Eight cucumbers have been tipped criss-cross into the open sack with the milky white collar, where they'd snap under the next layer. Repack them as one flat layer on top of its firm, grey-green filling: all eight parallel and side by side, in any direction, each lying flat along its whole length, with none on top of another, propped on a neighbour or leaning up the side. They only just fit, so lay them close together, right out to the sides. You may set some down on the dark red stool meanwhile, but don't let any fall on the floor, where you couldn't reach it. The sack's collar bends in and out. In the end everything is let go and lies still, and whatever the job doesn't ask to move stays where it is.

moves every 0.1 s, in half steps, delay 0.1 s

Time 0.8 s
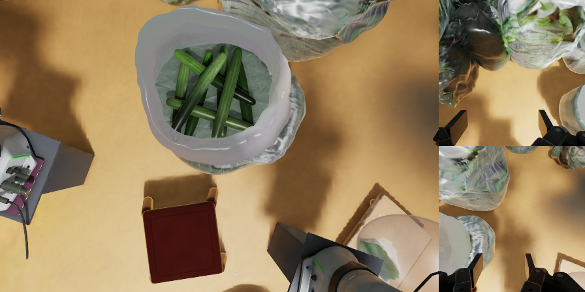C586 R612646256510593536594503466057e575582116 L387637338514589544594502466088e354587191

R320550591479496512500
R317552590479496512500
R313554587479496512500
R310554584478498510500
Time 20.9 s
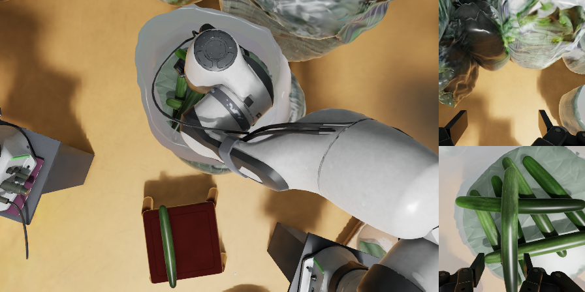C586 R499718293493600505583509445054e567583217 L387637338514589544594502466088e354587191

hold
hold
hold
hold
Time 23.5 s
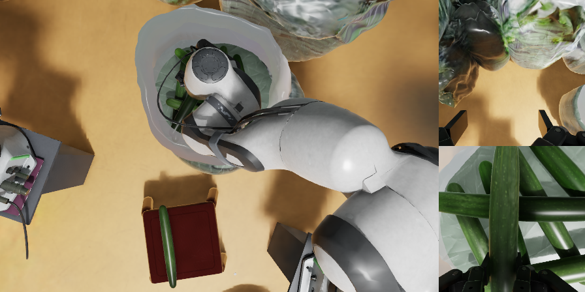C586 R498743294493600505584509447033e560598227 L387637338514589544594502466088e354587191

R500498500500500500467
R500498500500500500467
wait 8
R500486500
R500474500
R514442502490498502490
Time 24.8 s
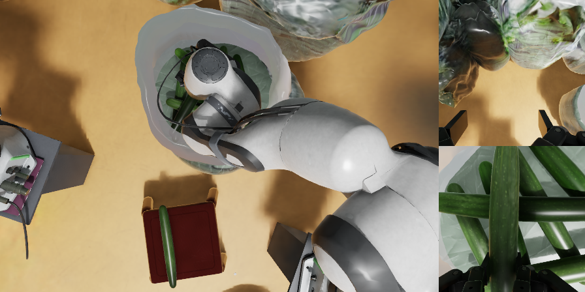C586 R498743294493600505584509446032e560598227 L387637338514589544594502466088e354587191

R530412503483496501490
R549390506463480506490
R561378507445466510490
R553354504441458516490
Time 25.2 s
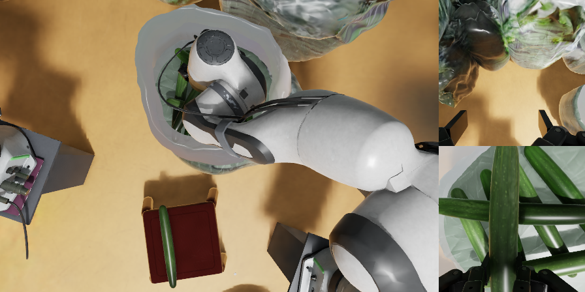C586 R502734296493600496586504449032e566595228 L387637338514589544594502466088e354587191

R538338500445456519490
R509318487462462518490
R485304472475466514490
R466300441489470510490
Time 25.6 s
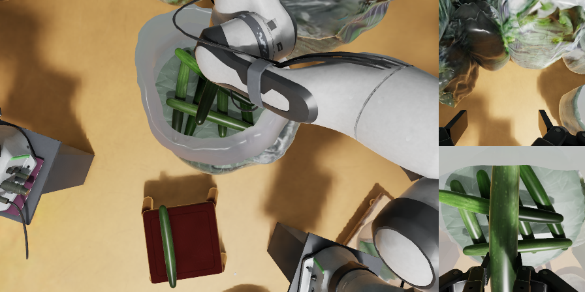C586 R511713300492596473593498464032e576592229 L387637338514589544594502466088e354587191

R458300414494470505490
R450336369501472502490
R446374333504472500490
R444432301507474497490
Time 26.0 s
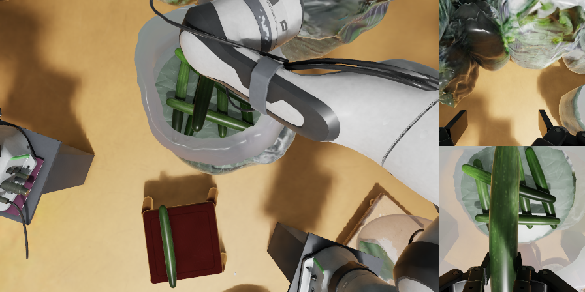C586 R504687292494596472597499476032e576582220 L387637338514589544594502466088e354587191

R448474284509478496490
R449500283513482494490
R454510288515486495490
R458514292517488494490
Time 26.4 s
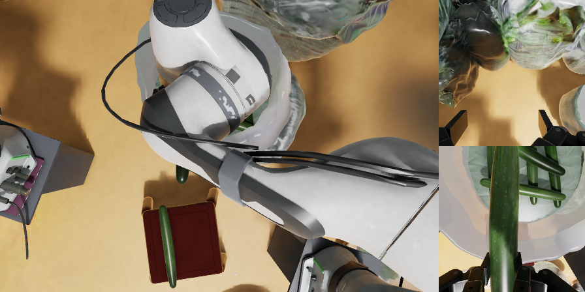C586 R492682265501597476599497489032e574572204 L387637338514589544594502466088e354587191

R459514298517488494490
R463524303517488494490
R466534309517488494490
R475556319517488494490
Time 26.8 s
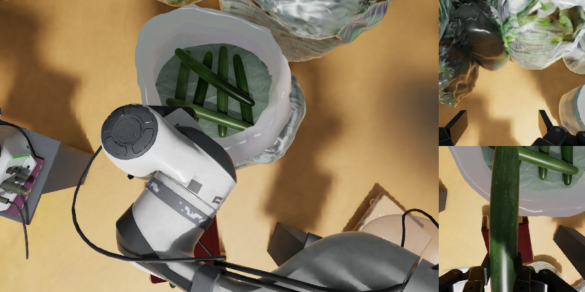C586 R483685235506599484600493496032e572567191 L387637338514589544594502466088e354587191

R482574330516488492490
R494598346515488491490
R499616357514488491490
R504640372510488493490
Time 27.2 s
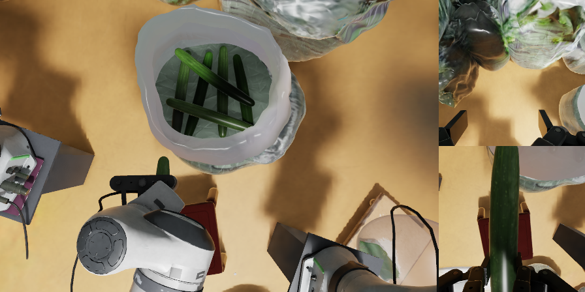C586 R478696209511599493599489502032e568567185 L387637338514589544594502466088e354587191

R507656382507490492490
R514672397503492492490
R519682409501494493490
R524688418498494492490
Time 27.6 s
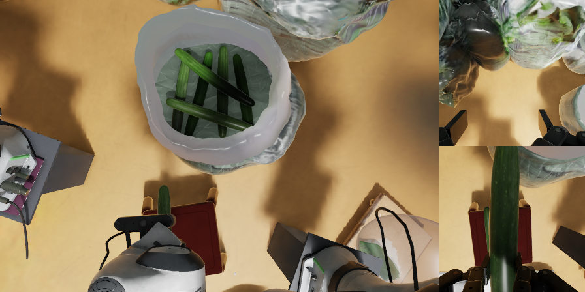C586 R479718192515599500599485507032e558573191 L387637338514589544594502466088e354587191

R528690423498494492490
R530690427500494491490
R524686429501494493490
R521684442502494495490
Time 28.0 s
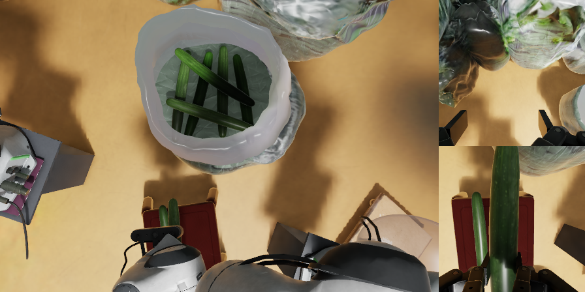C586 R485745181519598501598481511032e542587197 L387637338514589544594502466088e354587191

R519682451502496495490
R521672470
R520660482
R517634494
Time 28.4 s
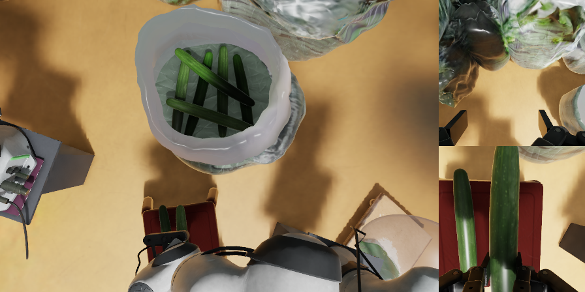C586 R489770173522598502597478513032e527604195 L387637338514589544594502466088e354587191

R513612500
R508586503
R505566502
R503548501
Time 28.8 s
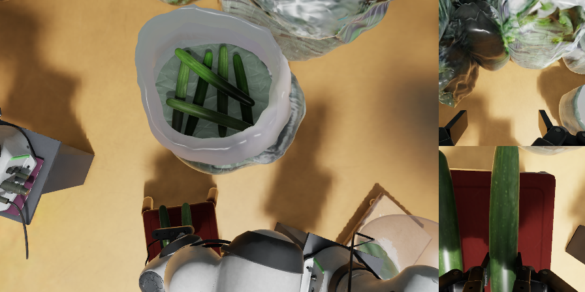C586 R492787173523597502597477512032e520618193 L387637338514589544594502466088e354587191

R503538501
R503522501
R502512499
R502504499
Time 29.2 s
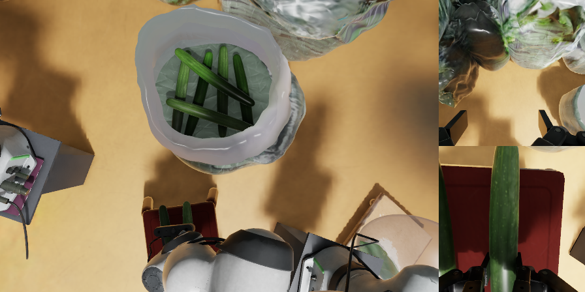C586 R493793173522597502597478512032e518623192 L387637338514589544594502466088e354587191

hold
hold
R504498500
R504498500
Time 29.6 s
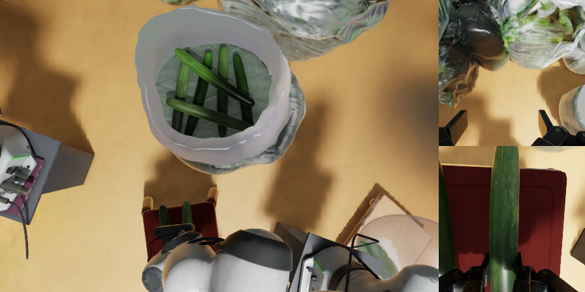C586 R492793173522598502597478512032e518624192 L387637338514589544594502466088e354587191

R504498498
R505496497
R504496500
R504496500
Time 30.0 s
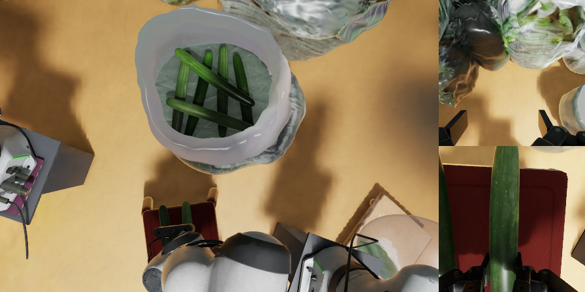C586 R492794173522598503597478513032e517624191 L387637338514589544594502466088e354587191

R504496500
R503496501
R503496501
R500494500
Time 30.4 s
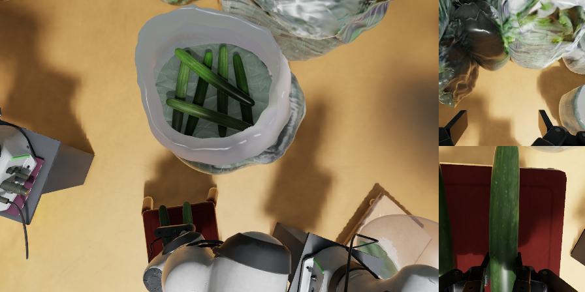C586 R493794173522598502597478513032e517624191 L387637338514589544594502466088e354587191

R500494500
R500494500
R500496500502500499521
R500496500502500499521
R500498500502500499521
R500500500502498499515
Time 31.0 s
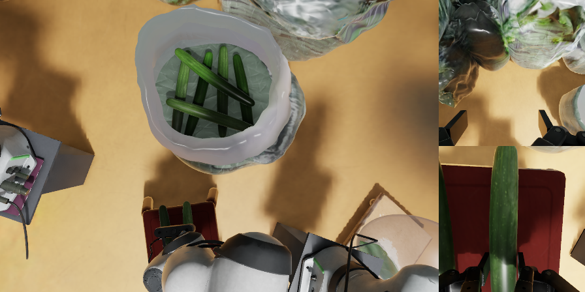C586 R492793173521598503597478513047e517623191 L387637338514589544594502466088e354587191

R502502499502498499506
R504506498
R503506501
R504506503
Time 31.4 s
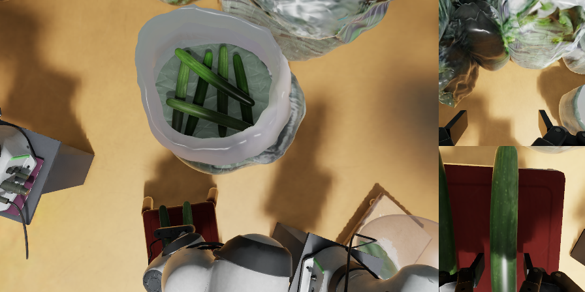C586 R493793173522598503597478513054e517623190 L387637338514589544594502466088e354587191

R502504504
R501504502
R501504502
hold
